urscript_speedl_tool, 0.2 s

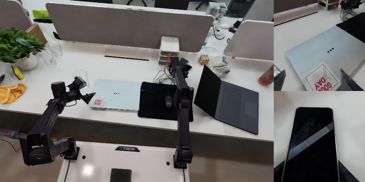R 366 934 816, 54 66 52, 72 -4 -70, 76. L -264 785 533, 60 44 67, 75 -2 -66, 86. Camera 947, 2 83 56, 100 -3 0

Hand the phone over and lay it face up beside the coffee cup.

speedl(in_tool([0.047, 0.030, -0.120, 0.19, -0.02, -0.18]), a=5) # right
rq_move(63) # right
speedl(in_tool([0.000, 0.000, 0.000, 0.00, 0.00, 0.00]), a=5) # left
rq_move(0) # left
